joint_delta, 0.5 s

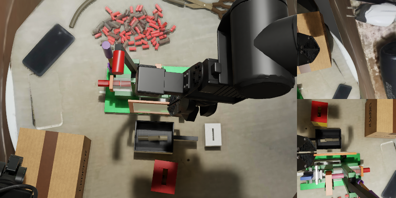R joints -129 -36 139 -131 -104 36 -6, 320 -89 198, 5 25 -97, 97 -26 -2, 4. L joints -28 79 -83 -157 106 -56 80, 269 264 173, 39 12 -91, 82 -50 29, 0. Camera 176 -3 1005, 20 -4 -98, -20 -98 0

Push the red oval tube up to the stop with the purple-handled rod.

R509505507521526502521496
